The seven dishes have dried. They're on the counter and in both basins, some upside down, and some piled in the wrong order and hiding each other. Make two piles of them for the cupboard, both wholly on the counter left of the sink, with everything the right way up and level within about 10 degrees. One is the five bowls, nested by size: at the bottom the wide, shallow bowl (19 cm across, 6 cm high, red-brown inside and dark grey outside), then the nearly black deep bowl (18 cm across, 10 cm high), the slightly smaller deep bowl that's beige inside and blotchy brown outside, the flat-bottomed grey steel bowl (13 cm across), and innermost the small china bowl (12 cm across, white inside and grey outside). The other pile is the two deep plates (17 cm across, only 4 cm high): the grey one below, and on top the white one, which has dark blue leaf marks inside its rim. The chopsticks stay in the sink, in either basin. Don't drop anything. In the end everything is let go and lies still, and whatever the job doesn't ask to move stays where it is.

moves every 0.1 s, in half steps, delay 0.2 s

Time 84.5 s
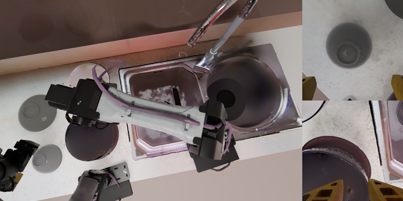C577 R462638269488599500599512491028 L393644230486599507541500591086

R480506584499528502500
R484508577499526502500
R492506554500520500500
R493504542500518500500
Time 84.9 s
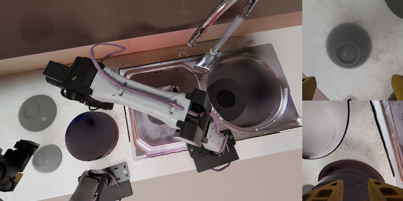C577 R457638282486599503596514477028 L393644230486599507541500591086

R494502538500516500500
R493504537499514502500
R495506536499514502500
R500506534500512500500
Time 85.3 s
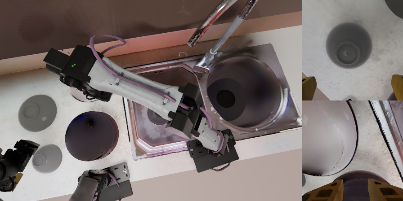C577 R454639289485599504594515470028 L393644230486599507541500591086

R498504527500510500500
R497502524501510503500
R499502523499510502500
R499502525500510500500
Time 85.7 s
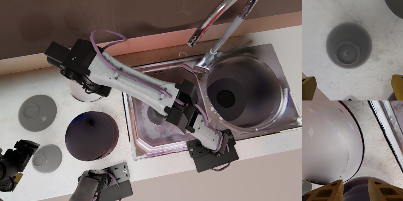C577 R454640294485599505592516465028 L393644230486599507541500591086

R496502526501508503500
R498504518500506500500
R503504509
R502502507
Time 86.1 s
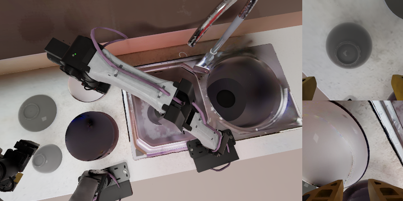C577 R453640296484599506591517463028 L393644230486599507541500591086

R502502507
R502502507
R502502507
R502502507
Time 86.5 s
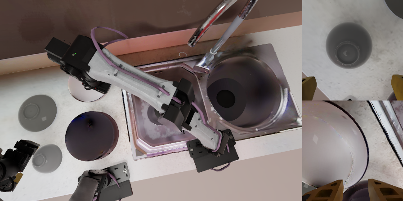C577 R453641297484599506591517462028 L393644230486599507541500591086

R503500505
hold
hold
hold
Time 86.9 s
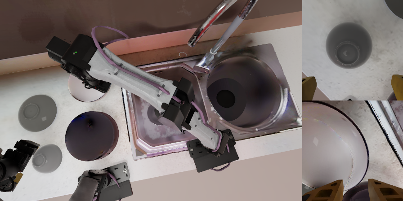C577 R453641298485599506591516461028 L393644230486599507541500591086

hold
R513510498499500497512
R525522495497500495512
R523536494497500495506
R511520499
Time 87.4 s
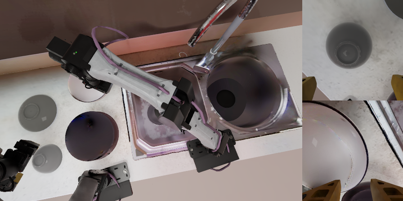C577 R453641298485599506591516461034 L393644230486599507541500591086

R492500504507498513500
R487488507508498515500
R488480505508498515500
R490482505507498513500
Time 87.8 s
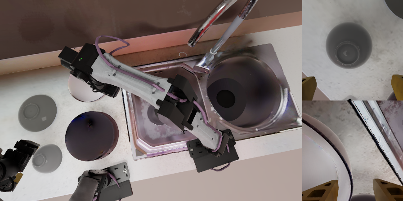C577 R457652296493600502591507459039 L393644230486599507541500591086

R492484504505500510500
R495486503505500510500
R497490501504500508500
R498494499504498508500
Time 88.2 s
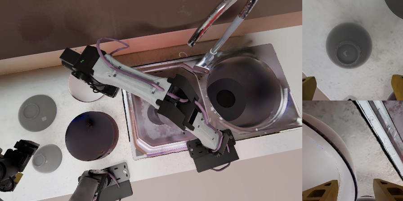C577 R456654297490599503591510460039 L393644230486599507541500591086

R497486501504498508500
R497480501504498508500
R497474501504498508500
R497474501504498508500
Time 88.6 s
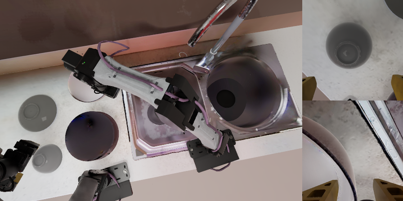C577 R456657297491600503591510460039 L393644230486599507541500591086

R498474499504500508500
R497474501504500508500
R500476500504500508500
R500482500503498505500
R500492500
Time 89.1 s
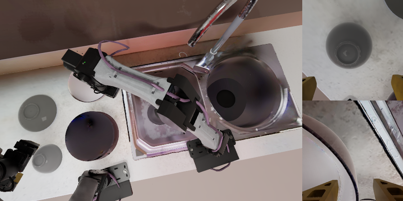C577 R456655297489599504591512460039 L393644230486599507541500591086

hold
R500506500
R500506500
R500506500
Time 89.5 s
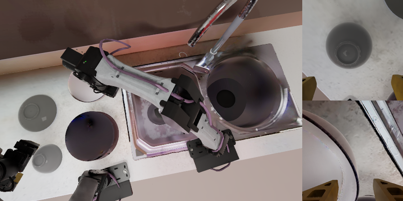C577 R456653297487599505590514460039 L393644230486599507541500591086

R500506500
R500506500
R500506500
R500506500
R500504500
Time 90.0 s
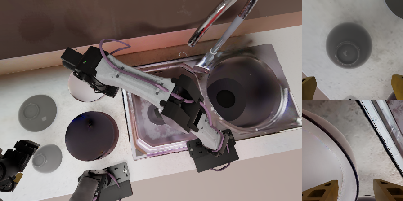C577 R456653297487599505591514460039 L393644230486599507541500591086

R500504500
R500504500
R498504499
R498504499
R498504499
R498504499
R498504499
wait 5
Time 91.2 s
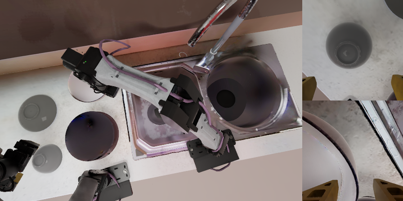C577 R456654297487599505591513460039 L393644230486599507541500591086

hold
hold
R503500499500502500460
R503500499500502500460
R503500499500502500484
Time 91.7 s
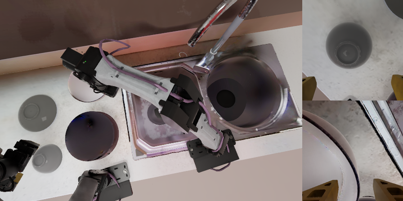C577 R456653297487599505591514460028 L393644230486599507541500591086

hold
hold
hold
hold
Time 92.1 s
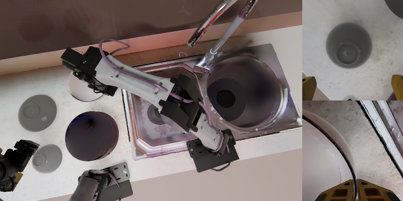C577 R456653297487599505591514461003 L393644230486599507541500591086

hold
R503472499
R503444499
R511404491501498503498
R515372486505494510498
R522352469509492518498
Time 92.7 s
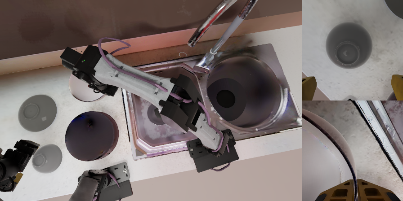C577 R457652297490599503591510459003 L393644230486599507541500591086

R531334453510488522498
R521350458511490524498
R522348444514486529498
R523356432514484529498
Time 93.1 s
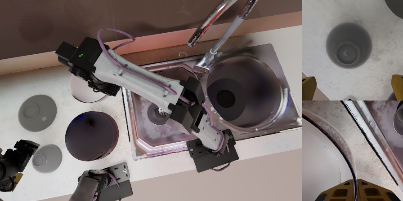C577 R463640292493600502591507460003 L393644230486599507541500591086

R521376421513482527498
R516390415511482526498
R511406418509484526498
R500440420507484519498
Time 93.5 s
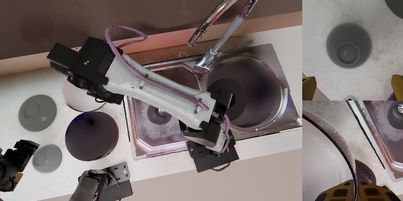C577 R468624282486599504593514467003 L393644230486599507541500591086

R489464421504484514498
R483482419503484511498
R481478446504490514498
R478484451503490516498
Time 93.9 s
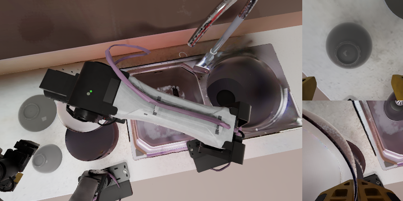C577 R470621267487599503596514476003 L393644230486599507541500591086

R473490452503488516498
R471508439503484511498
R473502445501484511498
R475518452497484510498
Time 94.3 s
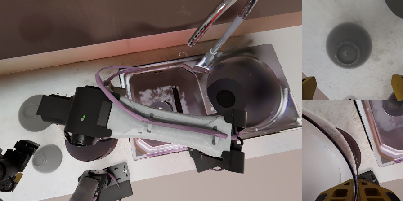C577 R469625260489599503598511482003 L393644230486599507541500591086

R468526467498486512498
R464534474498486512498
R462514480499488516498
R465510485498490518498
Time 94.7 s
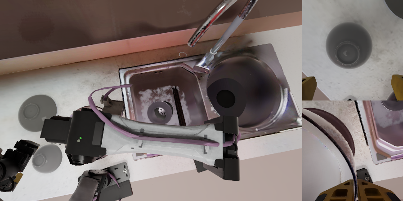C577 R470633252494600501599506489003 L393644230486599507541500591086

R471514491499494516498
R480516496500494515498
R483506495500494513498
R480490496499496516498
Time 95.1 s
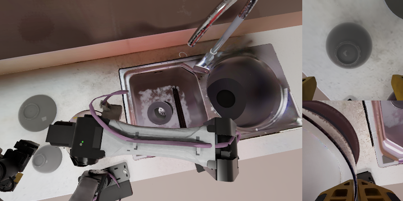C577 R467640250493600501599507491003 L393644230486599507541500591086

R485490495500496515498
R491492495501496511498
R497494497500496508498
R497498497500496506498
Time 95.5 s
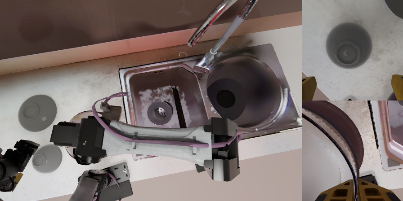C577 R465643250489599500599511491003 L393644230486599507541500591086

R497504497501496504498
R497502497
hold
hold
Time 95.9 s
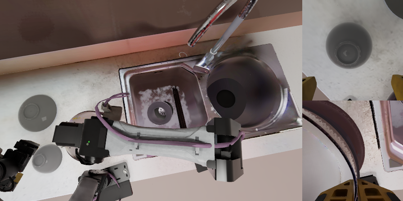C577 R465643250487599500599513491003 L393644230486599507541500591086

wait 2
R494500498500496500518
R490498497500496500518
R497470497501496498513
R503440497499498496500
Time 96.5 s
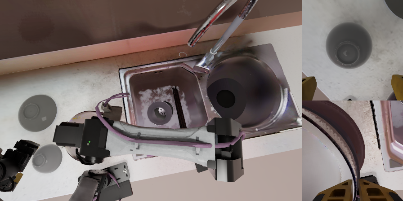C577 R465643250487599500599513492013 L393644230486599507541500591086

R517426505499496504500
R538430514498496512500
R568468525499496510500
R579486535498498514500
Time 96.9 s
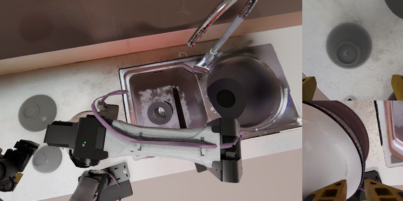C577 R464637250484599501598516492020 L393644230486599507541500591086

R559496533498496514500
R540514531497496516500
R528528532497494516500
R532538531497494516500
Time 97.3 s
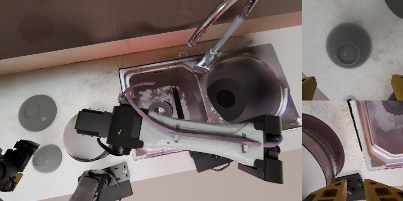C577 R479636256483599500598517492020 L393644230486599507541500591086

R531538535498494518500
R525536533500494521500
R523538534500492521500
R506520523500492519500
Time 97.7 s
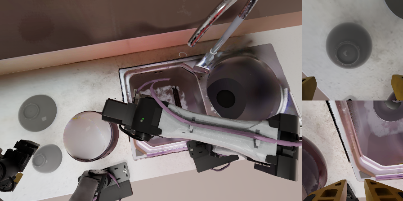C577 R487645260483598499598517491020 L393644230486599507541500591086

R505522525501492517500
R508528528500492519500
R524544531501494517500
R513528525502496515500
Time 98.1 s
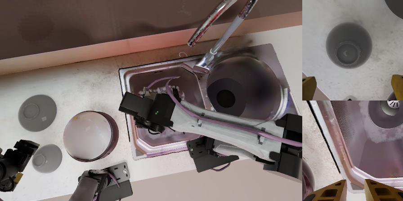C577 R495654265479598498597521492020 L393644230486599507541500591086

R507524523503494518500
R506526527504492520500
R522542532503494518500
R513528527502494515500
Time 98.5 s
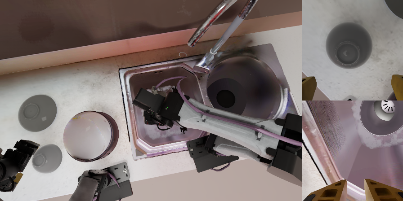C577 R501662268477597498597523492020 L393644230486599507541500591086

R506526527503492516500
R508530530505492518500
R522546530505494518500
R513532525503494516500
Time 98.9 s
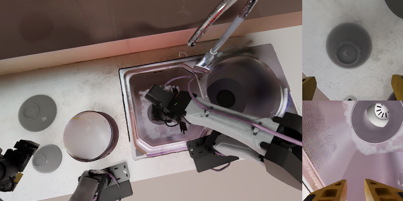C577 R508670272474597498596525491020 L393644230486599507541500591086

R508530528505492516500
R506534533507492517500
R520548531505494516500
R516538524504494514500
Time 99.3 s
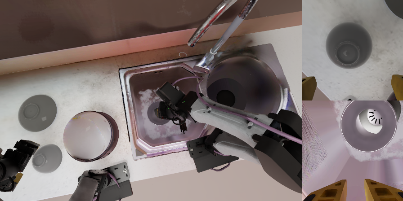C577 R514678275471596498595529490020 L393644230486599507541500591086

R505526525506492514500
R497518529507492517500
R499518525508492515500
R502518520505494512500
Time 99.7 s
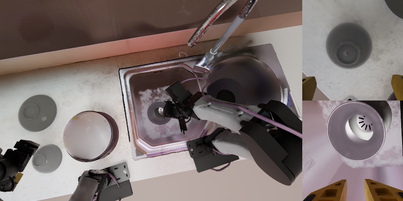C577 R520686277469595498595530490020 L393644230486599507541500591086

R497512516505492512500
R495508517505494512500
R495508515505496512500
R496506513503496509500
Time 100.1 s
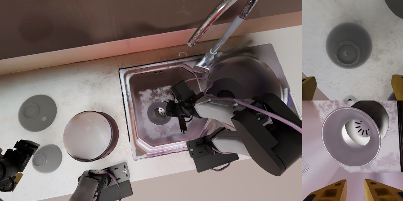C577 R523689278468595499594532491020 L393644230486599507541500591086

R496508513503496509500
R496506513503496509500
R493504510501496509500
R489498509501496509500
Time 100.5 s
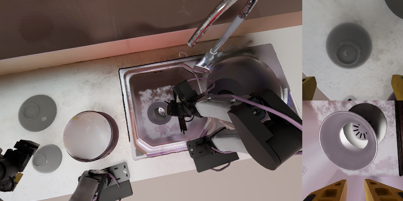C577 R525691280466594501594534491020 L393644230486599507541500591086

R487496508501496509500
R487494508500496508500
R487496507500498506500
R488496505500498506500
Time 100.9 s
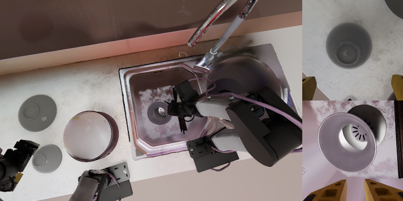C577 R525692280465594501593535492020 L393644230486599507541500591086

R487494507500498506500
R491494508
R494496506
R496496507
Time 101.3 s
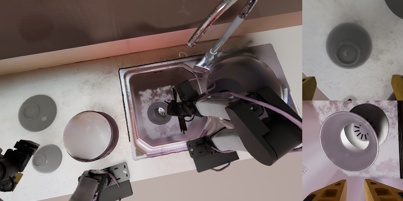C577 R524692280464593500593536493020 L393644230486599507541500591086

R496498505
R497498503
hold
hold
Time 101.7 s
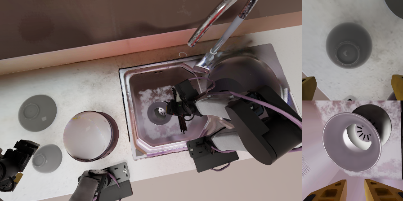C577 R524692281462593500592538493020 L393644230486599507541500591086

hold
hold
R514524502501502498520 L492520491501500498483
R529548503501502498520 L486540483501500498483
R534572498500500500510 L482560484500500500491
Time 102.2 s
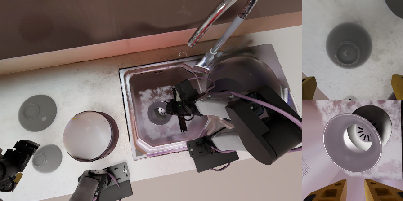C577 R524692281462593500592538493020 L393644230486599507541500591086

R528576490 L484566491
R512556495505494504500 L483548501
R496540507511494505500 L480536504503504505500
R487532515513496506500 L482530505503502505500
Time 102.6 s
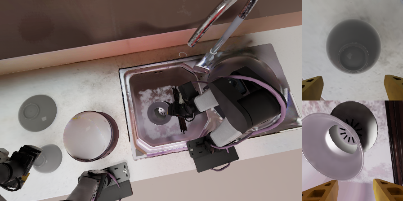C577 R529703279465594497593535489039 L393652228488599506539500592070

R487532507509496505500 L489530503
R489528501505498504500 L493528502
R491518503505498504500 L493520502
R490514505 L493518502
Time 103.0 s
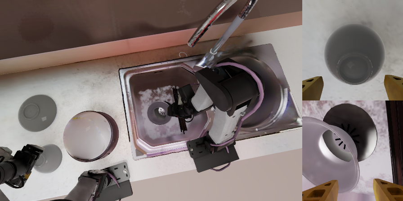C577 R529709280464593499593536491039 L391656228486599506540500592070

R491514501 L496520501
R493516496 L497522501
R496518492 L499522502
R496518492 L497522501
